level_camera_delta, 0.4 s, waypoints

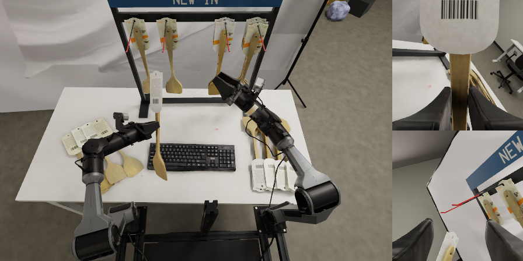R 79 508 500, -75 -38 54, 35 45 82, 49. L -151 658 416, 73 29 62, 65 -58 -50, 17. Camera 1016, 0 86 51, 100 0 0

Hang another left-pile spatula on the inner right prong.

R478474457494463512501 L566421469520528481483
